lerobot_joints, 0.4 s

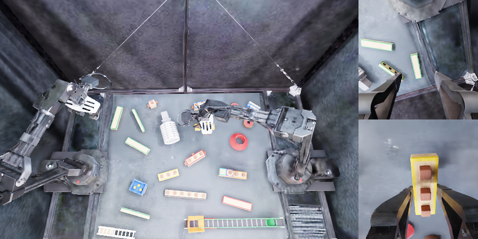R joints -29 22 5 0 63 -31, 210 -90 48, -1 -1 -100, 100 4 -1, 31. L joints 69 -29 27 0 91 -2, 189 402 235, 0 0 -100, 34 94 0, 56. Camera -188 18 1056, 40 2 -92, 0 -100 -2
{"right_j1.pos": -29.3, "right_j2.pos": 22.0, "right_j3.pos": 4.8, "right_j4.pos": 0.1, "right_j5.pos": 63.2, "right_j6.pos": -30.8, "right_grip.pos": 51, "left_j1.pos": 69.1, "left_j2.pos": -28.7, "left_j3.pos": 27.1, "left_j4.pos": 0.3, "left_j5.pos": 91.2, "left_j6.pos": -1.6, "left_grip.pos": 94}

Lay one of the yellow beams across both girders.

{"right_j1.pos": -33.1, "right_j2.pos": 21.8, "right_j3.pos": 2.0, "right_j4.pos": 0.0, "right_j5.pos": 65.4, "right_j6.pos": -15.5, "right_grip.pos": 0, "left_j1.pos": 69.1, "left_j2.pos": -28.7, "left_j3.pos": 27.1, "left_j4.pos": 0.3, "left_j5.pos": 91.2, "left_j6.pos": -1.6, "left_grip.pos": 95}
